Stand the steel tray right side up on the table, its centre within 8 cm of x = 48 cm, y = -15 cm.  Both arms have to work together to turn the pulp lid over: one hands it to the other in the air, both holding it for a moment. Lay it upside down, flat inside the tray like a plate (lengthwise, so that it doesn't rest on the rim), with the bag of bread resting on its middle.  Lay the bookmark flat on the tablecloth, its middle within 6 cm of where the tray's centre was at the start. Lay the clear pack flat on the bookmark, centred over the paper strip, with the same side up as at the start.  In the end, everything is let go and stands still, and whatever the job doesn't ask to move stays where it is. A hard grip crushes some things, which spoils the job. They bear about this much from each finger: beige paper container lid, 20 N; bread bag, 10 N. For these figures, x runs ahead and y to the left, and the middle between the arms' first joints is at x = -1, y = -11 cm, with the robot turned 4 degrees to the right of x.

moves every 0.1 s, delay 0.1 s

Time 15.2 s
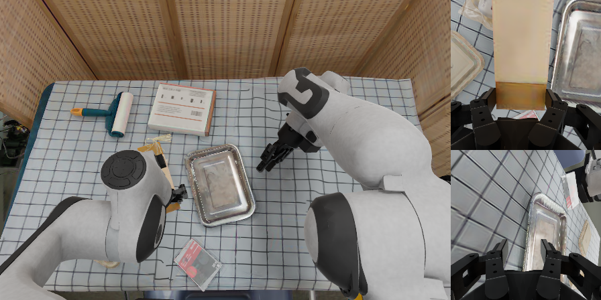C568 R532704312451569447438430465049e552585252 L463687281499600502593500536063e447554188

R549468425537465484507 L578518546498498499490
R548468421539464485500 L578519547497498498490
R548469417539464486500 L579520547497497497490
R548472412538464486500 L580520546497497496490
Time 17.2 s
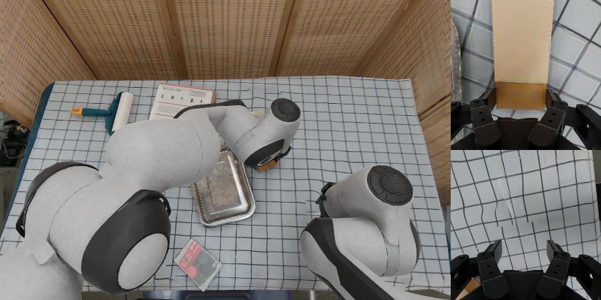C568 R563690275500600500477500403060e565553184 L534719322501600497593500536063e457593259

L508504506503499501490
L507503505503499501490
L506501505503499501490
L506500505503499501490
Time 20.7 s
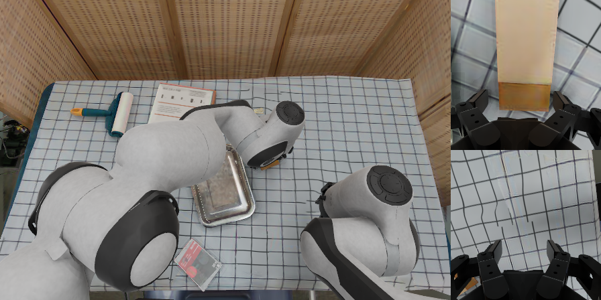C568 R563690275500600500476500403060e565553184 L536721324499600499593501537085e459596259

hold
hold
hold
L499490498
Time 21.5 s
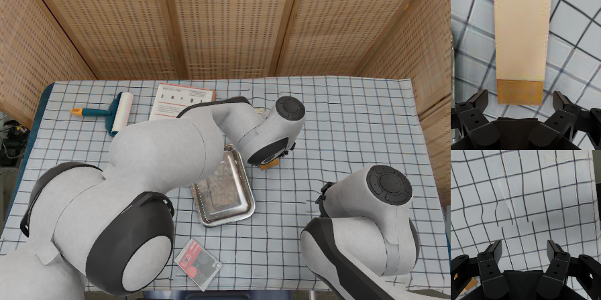C568 R563690275500600500476500403060e565553185 L536715324502600500592498538085e457592257

L424454465500517503500
L414467462501528503500
L410479460501536502500
L410488459501540501500
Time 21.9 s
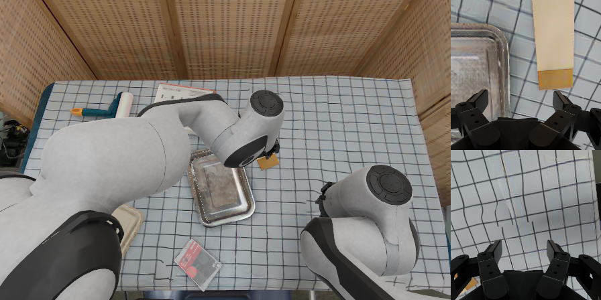C568 R563690275500600500476500403060e565553185 L518702318501600499598499521085e446577248

L411491459500542501500
R475503495500498500500 L413492461501543501500
R451507490500497501500 L414492463501544501500
R428510485500496502500 L415492464502544501500
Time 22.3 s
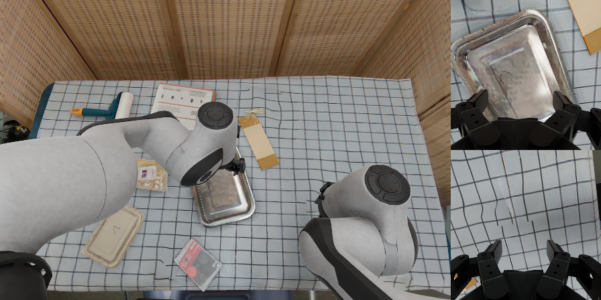C568 R561690275500600500477500403060e565553185 L493700308502600498598498478085e435566236

R416513481500496503500 L416492465502545502500
R414513479500496503500 L419493466503543502500
R441510484500498502500 L441494474503532502500
R443510485500498502500 L440494475503532503500
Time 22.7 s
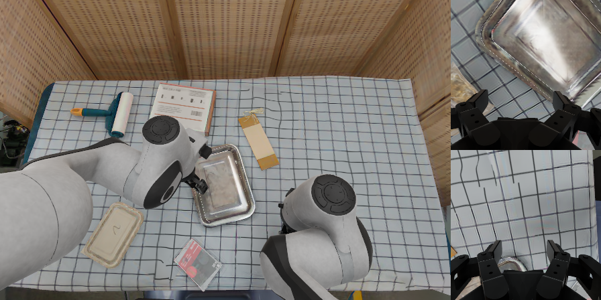C568 R538692271498600500482500402060e561552187 L469700299503600497580496440085e433558223

R440510486500498503500 L438494475503536502500
R428511484500497503500 L429495473503541502500
R419512483500496503500 L420496472503544502500
R416512483500496503500 L413497471503546502500
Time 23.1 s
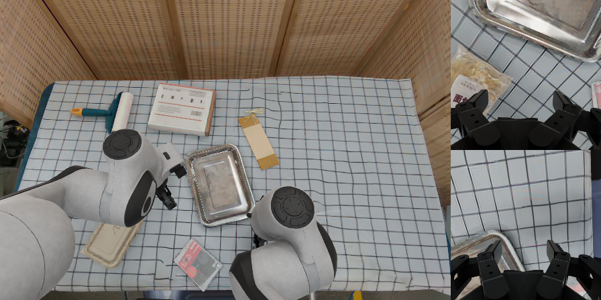C568 R519695266495600501484500401060e557552190 L452699292502600497555497416085e436555213

R416513485500496503500 L412499470503547502500
R417514486500497502500 L413501470503548501500
R417514487500497502500 L415505471502548501500
R416515487499497502500 L418507471501547500500
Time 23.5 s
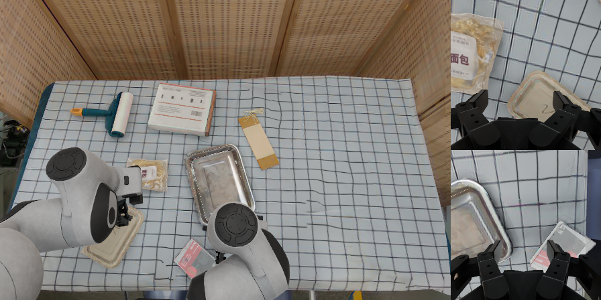C568 R495698260493600502489501401060e549553197 L426700283500600499513499401085e437554206

R415515488499497503500 L421510473501546500500
R415515488499497503500 L422511474501546501500
R440512493 L448509484501533501500
R465509498 L472508493500520500500
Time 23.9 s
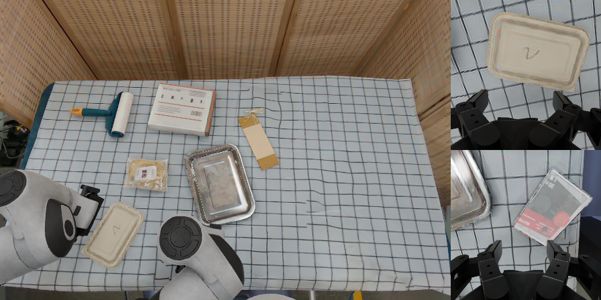C568 R470701255490599501492500400060e539556204 L402702273499600500469500405085e433553204

R487506504 L493506501500510500500
R498503506 L501504505500506500500
R501500505 L502503506500504500500
R502499502 L502503506500504500500
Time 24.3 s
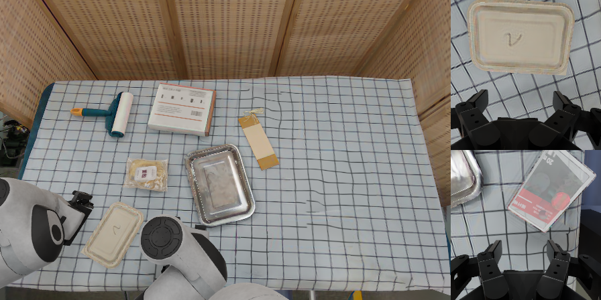C568 R464703255489599500492499400060e534559207 L397703271499600500460500409085e430553205

R501498500 L502503505
R500498498 L501502505
R500498498 L499501504
R500498498 L498500503
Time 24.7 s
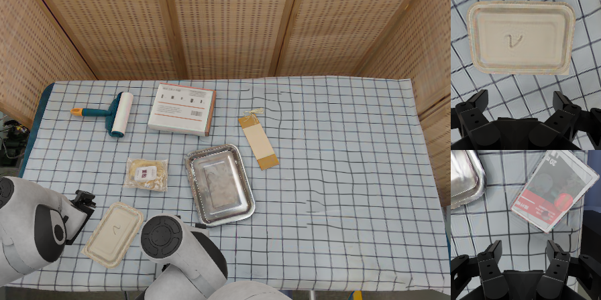C568 R464703256489599500493499400060e534559208 L398704272499600500457500410085e430554206

R501498499 L498500501
R501498500
R502498500
R502498500
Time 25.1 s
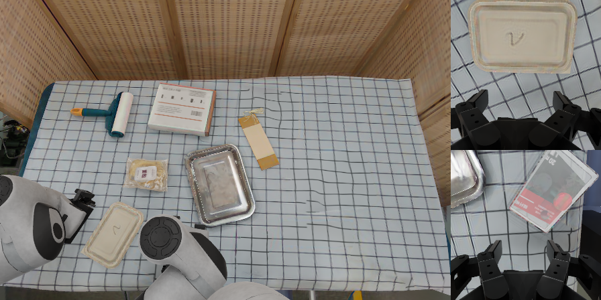C568 R464703255489599500493500400060e534559208 L397704273499600500457500410085e429554207

R501498499
R501498499
R501499499
R502500498
R502500498
R502501498
R501500499
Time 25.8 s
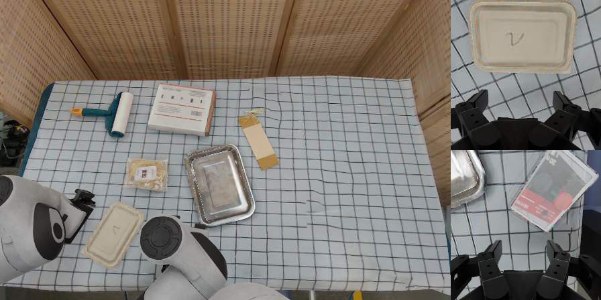C568 R464703255489599501493500400060e534558207 L397704273499600500457500410085e429554207

R501500499
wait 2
L501515499
L503530498500499499500
L503540498
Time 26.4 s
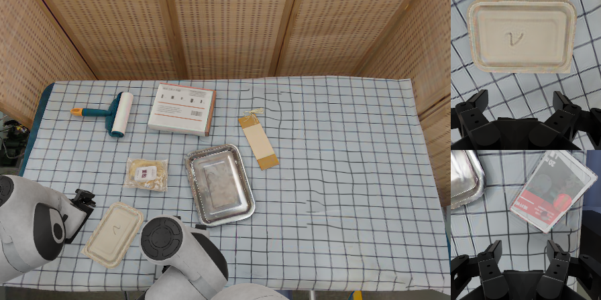C568 R464703255489599500493500400060e534558207 L397705272499600500456499410085e427554208

L504546498500497498500
L503542499500496498500
L503535502500496498500
L503525505501497498500
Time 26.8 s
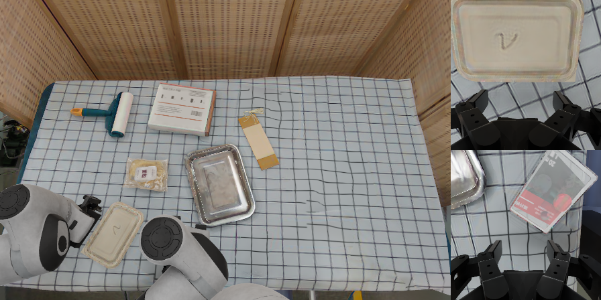C568 R464703255489599500493500400060e534558207 L398715270499600499456499410085e419557216

L502518508
L501511508
L500507507
L500504507
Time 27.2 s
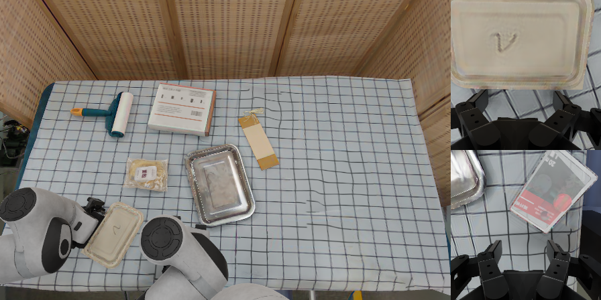C568 R464703255489599500493500400060e534558207 L398720270500600499456499410085e414560221

L500503506
L511503502501494500500
L521503498501489500500
L531503494501486500500
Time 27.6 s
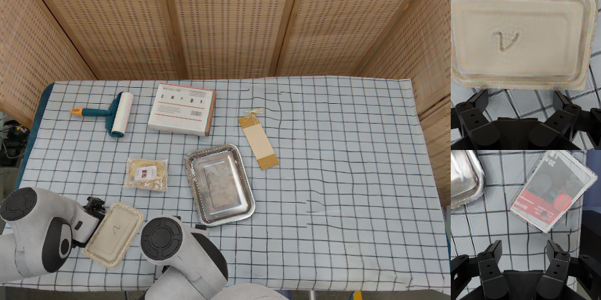C568 R464703255489599500493500400060e534558207 L399720271500600499458499409085e415560222

L537502491500484500500
L538501490500482500500
L538499489500481500500
L538499488500481500500
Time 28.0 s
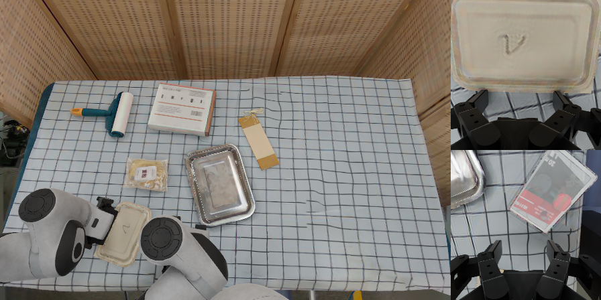C568 R464703255489599500493500400060e534558207 L408721270500600500472500404085e418560224

L536500488500482500500
L526500489500487499500
L516500491500492499500
L507500492500495499500
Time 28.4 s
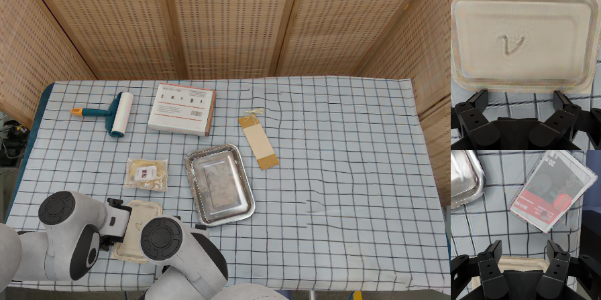C568 R464703255489599500493500400060e534558207 L417721269500600500486500401085e423559224

L504500492500496500500
L501491493500497500500
L497482494
L492471494500495500465
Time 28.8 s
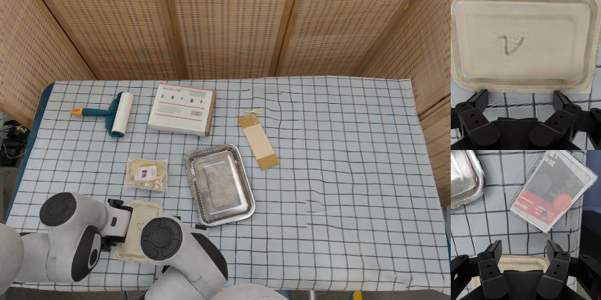C568 R464703255489599500493500400060e534558207 L418721269500600500489500401085e424559223

L486462494500493501465
L482455493501490502468
L481451492502488503477
L486462491502492502487
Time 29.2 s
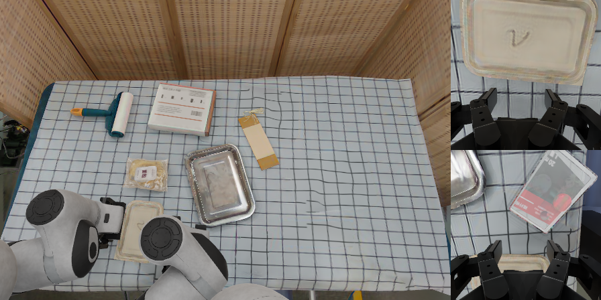C568 R464703255489599500493500400060e534558207 L415713269500600501498501400059e428555213

L491474491501496502500
L495486491e517497476
L498494492
L498497493
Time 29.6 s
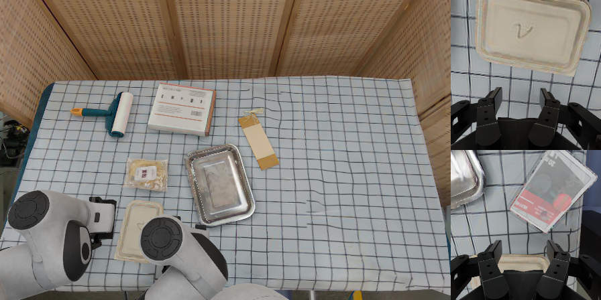C568 R464703255489599500493500400060e534558207 L413706268498600503504503400050e433553202

L498497494
L497497496
L498497498
L499498499
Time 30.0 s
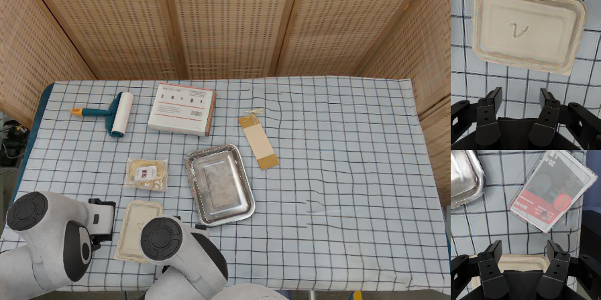C568 R464703255489599500493500400060e534558207 L412706267498600502504502400050e434553201

hold
hold
hold
hold
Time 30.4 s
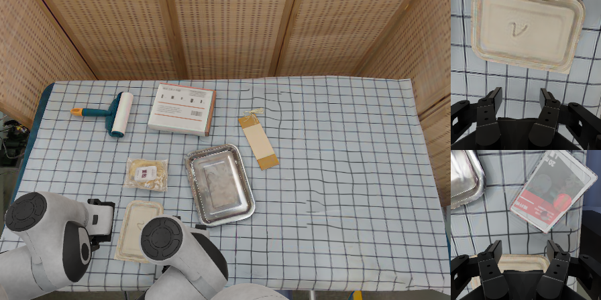C568 R464703255489599500493500400060e534559207 L412705267498600502503502400050e435553201

hold
R489512509 L500515503
R479524518500502500500 L499529504
R471535524 L500537505
R466545528500504500500 L503541506
R472546523501503499500 L506535507501498497500
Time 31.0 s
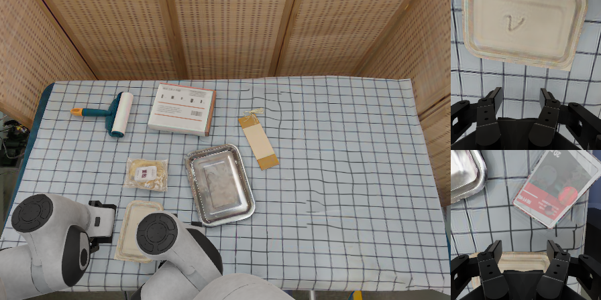C568 R461705258489599500492499400060e531561211 L411709266495600501501501400050e431554206

R479544517 L506528510501497496500
R485534510 L504520511501497497500
R489525507 L504516511502498497500
R491517506 L505513511502498498500
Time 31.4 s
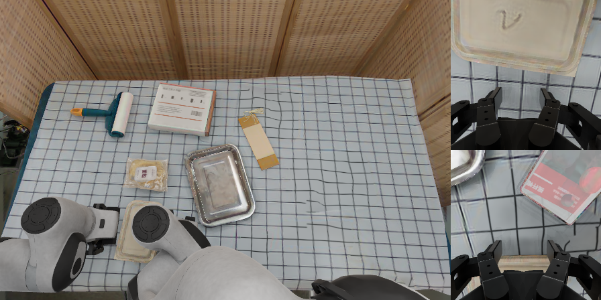C568 R456716261490600499490498400060e523567219 L411716265497600500502500400050e423556214

R493512506 L506512509
R494511506 L505512508
R495511505 L505513508
R495512505 L505511508
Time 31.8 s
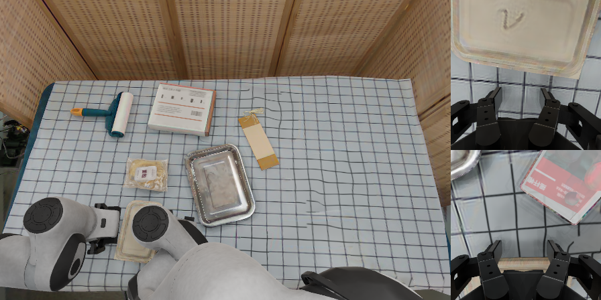C568 R456718262490600499490498400060e521569220 L411718266497600500503500400050e421557217

R495513505 L505510508
R495512505 L504508508
R494511505 L504507508
R492509505 L504507507
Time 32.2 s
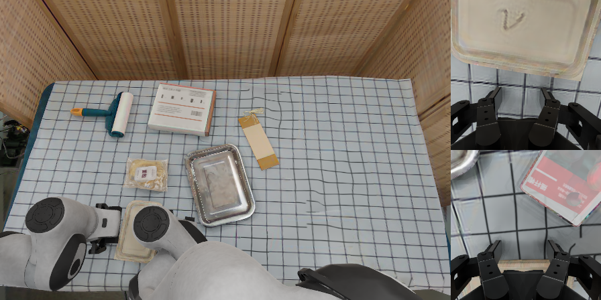C568 R456719262490600499490498400060e520570221 L411718266497600500503500400050e420558219

R489507505 L504507507
R487506505 L503507506
R485506505 L502505504
R486506505 L502504503
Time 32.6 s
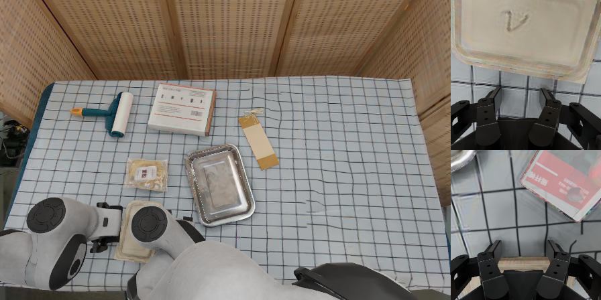C568 R454719262490599500490499400060e520570221 L412719267498600501504501400050e420558220

R486507506 L502503504
R487507506 L502503504
R487507505 L502503504
R488507505 L502503504
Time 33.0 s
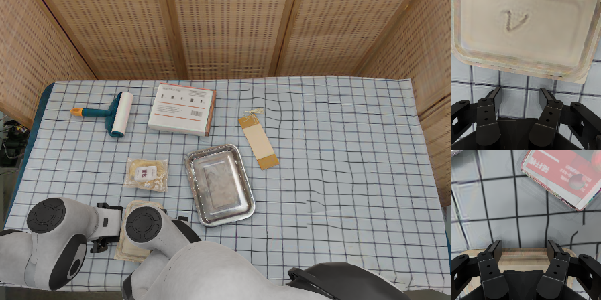C568 R451719262488599500490499400060e519571221 L412719267498600501504501400050e420558220

R488507504 L502503504
R491507504 L502503504
R494508503 L502503504
R497508503 L502503504e492503505
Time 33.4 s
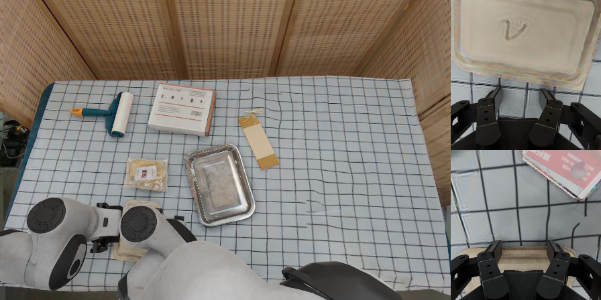C568 R448718263488599501490499400060e518572221 L412719267498600501504501400050e420558220

R498508503 L502503504e492503505
R498508503 L505502503500500497500
R498508503 L509500503498500496500
R498508502 L512498502497500494500
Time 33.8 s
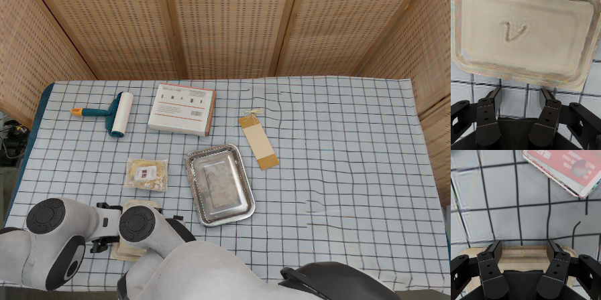C568 R448718263489599501490500400060e517572221 L412719267498600502504502400050e419558220

R499508502 L513495499496501494500
R498508500 L512492497495502495500
R496508498 L511489495494502496500
R495508497 L510489493489503497500
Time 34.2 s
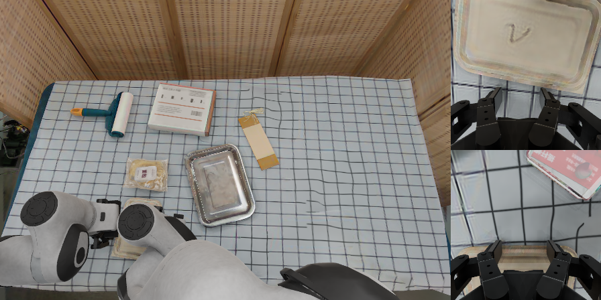C568 R449718264490599501489500401060e517572221 L413718269504600500506500400050e418558218

R495508497 L510490492485503497500
R494508497 L510491493482504497500
R495508496 L510492493481503497500
R495508496 L510493494482506496500
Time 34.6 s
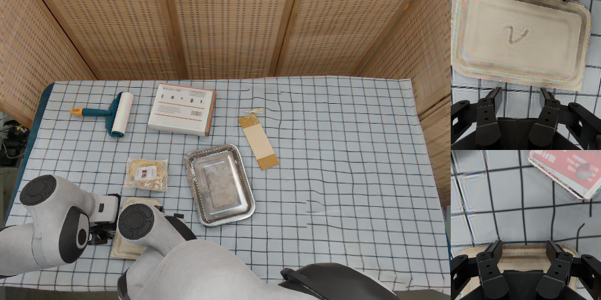C568 R449718265490599501490500401060e517572221 L414715269506599488504488401050e420557216

R495508496 L511495495483508495500
R495508496 L511497496485514495500
R496508497 L509498497487519494500
R497508497 L505496498487523494500
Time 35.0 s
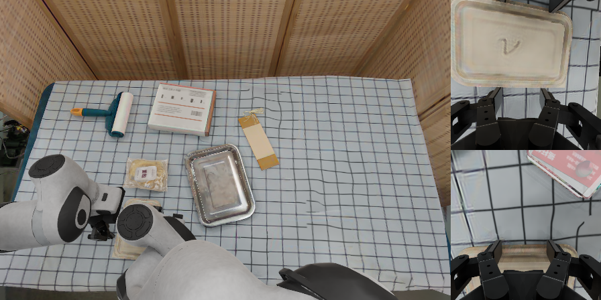C568 R448718264490599501490500401060e517572221 L416714269508596473495474404050e418558218

R498508497 L501495498486525493500
R498508497 L499495498489519495500
R498508497 L499496498492512496500
R498508497 L500497496495507497500
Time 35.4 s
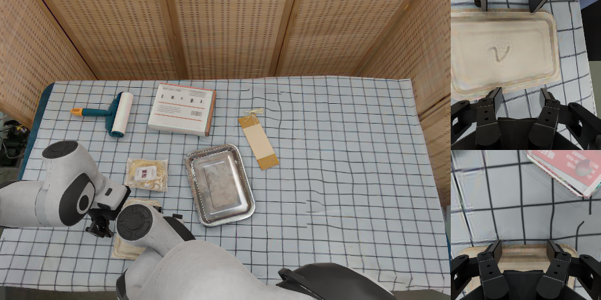C568 R448718264490599501490500401060e517572221 L417713269505593463475465410050e414560221

R498508497 L499498494496504498500
R498508497 L499497493497503499500
R498508497 L498497494497503499500
R499508497 L498497495498503499500
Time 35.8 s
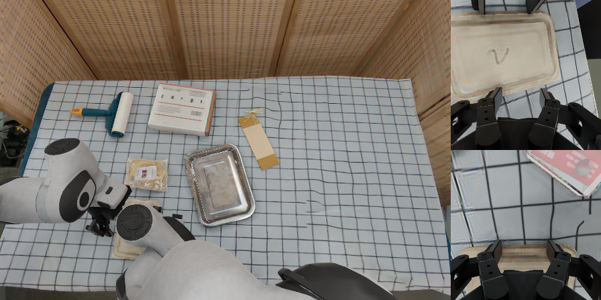C568 R448718264490599501490500401060e517572221 L418713269506592461472464411050e413561222

R499508498 L498497497
R499508498 L499498498
R499508498 L499498499
R499508498 L499498499
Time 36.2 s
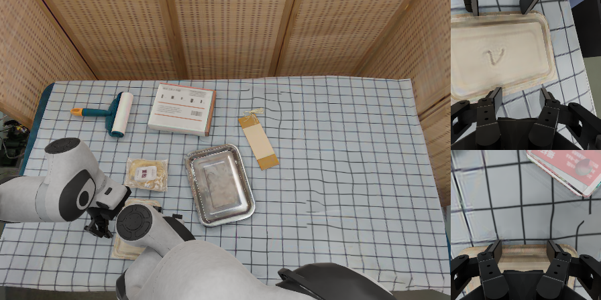C568 R448718264490599501490500401060e517572221 L417713268506591459469463413050e413561222

R499508498
R499508498
R499508498
R499508498
R499508498
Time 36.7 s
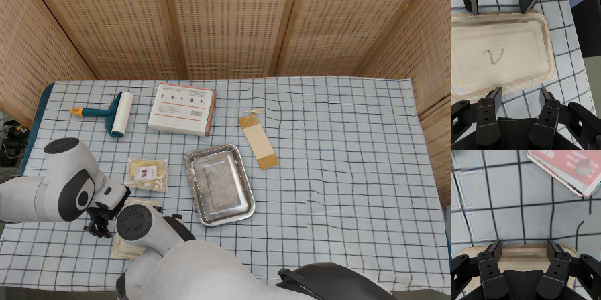C568 R448718264490599501490500401060e517572221 L417713268506591459469463413050e413561222

R499508498
R499508498
R499508498
R499508498
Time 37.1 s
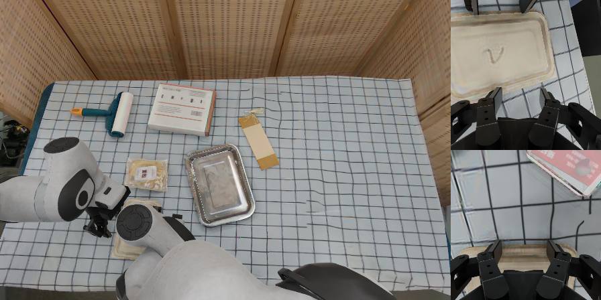C568 R448718264490599501490500401060e517572221 L417712268505591459469463413050e414560221

R499508498 L501501499
R499503498 L497501499506494502500
R500499498 L494500500512489504500
R503496499 L490500500518485507500
R506492500499499500500 L486500499521483509500
R511493501499497500500 L485499498522482510500
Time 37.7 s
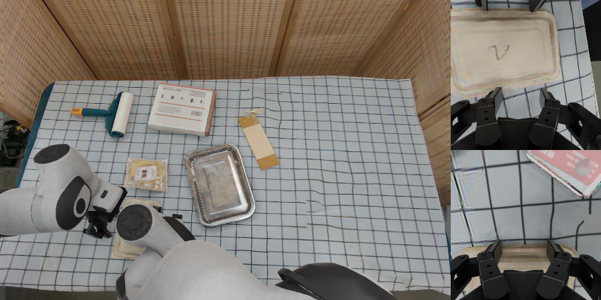C568 R448718264490599501490500401060e517572221 L416713269508595469479471407050e417559219

R517494502499496500500 L486498498522481510500
R516497502499496500500 L487498498522481510500
R515500500499497500500 L489499499522481510500
R512501498 L492503499516486508500
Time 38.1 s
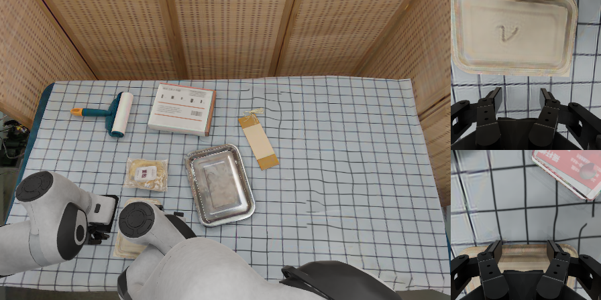C568 R449718265490599501491500400060e517572221 L412713268503600491497491400050e424556213

R511502497 L497507500509491505500
R510502497 L499510502505495502500
R510503497 L501512506504497499500
R510505497 L506514508503497497500
